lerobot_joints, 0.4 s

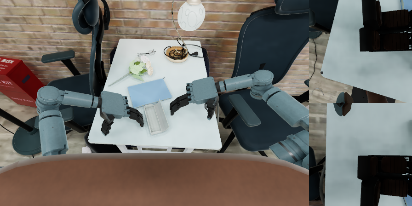R joints 145 -82 49 33 -74 72 -93, 407 -194 63, -15 -30 -94, -44 -83 34, 144, tips -79 -42 124, -124 -202 93, -100 -217 87, -14 -81 61, 5 -92 53. L joints -102 -105 -112 95 -40 -104 -93, 347 163 46, -22 44 -87, 52 -70 -49, 146, tips -82 47 121, -118 210 87, -92 222 83, -12 82 61, 8 92 53. Torso joints 82. Base. Head 0 56. Camera 61 -2 640, 57 0 -82, 0 -100 0
{"right_j1.pos": 145.1, "right_j2.pos": -82.4, "right_j3.pos": 49.2, "right_j4.pos": 33.0, "right_j5.pos": -74.4, "right_j6.pos": 71.6, "right_j7.pos": -93.0, "right_grip.pos": 99, "right_thumb_x.pos": -78.7, "right_thumb_y.pos": -42.3, "right_thumb_z.pos": 123.7, "right_index_x.pos": -124.5, "right_index_y.pos": -202.4, "right_index_z.pos": 93.0, "right_middle_x.pos": -100.3, "right_middle_y.pos": -216.7, "right_middle_z.pos": 86.5, "right_ring_x.pos": -14.0, "right_ring_y.pos": -81.3, "right_ring_z.pos": 61.5, "right_little_x.pos": 5.4, "right_little_y.pos": -91.8, "right_little_z.pos": 52.8, "left_j1.pos": -101.8, "left_j2.pos": -105.0, "left_j3.pos": -112.5, "left_j4.pos": 94.7, "left_j5.pos": -39.8, "left_j6.pos": -104.4, "left_j7.pos": -92.6, "left_grip.pos": 100, "left_thumb_x.pos": -81.8, "left_thumb_y.pos": 47.1, "left_thumb_z.pos": 120.8, "left_index_x.pos": -117.8, "left_index_y.pos": 210.0, "left_index_z.pos": 87.1, "left_middle_x.pos": -92.1, "left_middle_y.pos": 221.8, "left_middle_z.pos": 82.6, "left_ring_x.pos": -12.1, "left_ring_y.pos": 82.4, "left_ring_z.pos": 61.1, "left_little_x.pos": 8.2, "left_little_y.pos": 91.7, "left_little_z.pos": 53.2, "t1.pos": 82.0, "forward.pos": 0.0, "left.pos": 0.0, "turn_left.pos": 0.0, "pan.pos": 0.0, "tilt.pos": 55.9}

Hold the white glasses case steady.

{"right_j1.pos": 145.1, "right_j2.pos": -82.4, "right_j3.pos": 49.2, "right_j4.pos": 33.0, "right_j5.pos": -74.4, "right_j6.pos": 71.6, "right_j7.pos": -93.0, "right_grip.pos": 100, "right_thumb_x.pos": -78.6, "right_thumb_y.pos": -42.6, "right_thumb_z.pos": 123.7, "right_index_x.pos": -124.9, "right_index_y.pos": -203.0, "right_index_z.pos": 92.4, "right_middle_x.pos": -100.6, "right_middle_y.pos": -217.2, "right_middle_z.pos": 85.9, "right_ring_x.pos": -14.0, "right_ring_y.pos": -81.4, "right_ring_z.pos": 61.7, "right_little_x.pos": 5.4, "right_little_y.pos": -91.8, "right_little_z.pos": 52.8, "left_j1.pos": -101.5, "left_j2.pos": -104.9, "left_j3.pos": -112.5, "left_j4.pos": 94.1, "left_j5.pos": -39.9, "left_j6.pos": -103.8, "left_j7.pos": -92.0, "left_grip.pos": 100, "left_thumb_x.pos": -81.7, "left_thumb_y.pos": 47.1, "left_thumb_z.pos": 120.8, "left_index_x.pos": -118.1, "left_index_y.pos": 210.3, "left_index_z.pos": 86.7, "left_middle_x.pos": -92.3, "left_middle_y.pos": 222.3, "left_middle_z.pos": 82.1, "left_ring_x.pos": -12.1, "left_ring_y.pos": 82.3, "left_ring_z.pos": 61.0, "left_little_x.pos": 8.2, "left_little_y.pos": 91.6, "left_little_z.pos": 52.9, "t1.pos": 82.0, "forward.pos": 0.0, "left.pos": 0.1, "turn_left.pos": 0.0, "pan.pos": 0.0, "tilt.pos": 55.7}
